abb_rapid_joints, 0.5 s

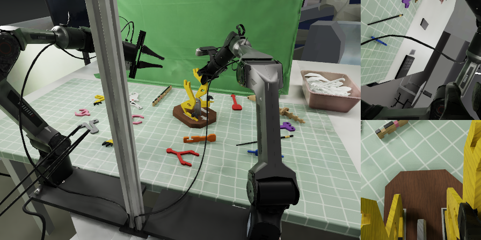R joints 18 129 -122 27 62 -42, 503 -37 153, 29 50 -81, 81 -59 -8, 8. L joints -9 71 -54 -77 59 -17, 272 66 296, 33 -89 -32, 43 -16 89, 19. Camera -390 -207 531, 81 25 -54, 29 -96 0
T_ROB_R: MoveAbsJ [17.9,129.1,-122.5,27.1,61.8,-42.0], vmax, fine, tool0;
T_ROB_R: g_MoveTo 7.8;
T_ROB_L: MoveAbsJ [-9.2,71.5,-53.8,-76.8,58.8,-17.0], vmax, fine, tool0;
T_ROB_L: g_MoveTo 19.3;

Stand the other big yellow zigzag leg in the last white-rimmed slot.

T_ROB_R: MoveAbsJ [18.0,130.3,-122.9,26.9,62.5,-41.9], vmax, fine, tool0;
T_ROB_R: g_MoveTo 0.0;
T_ROB_L: g_MoveTo 20.7;
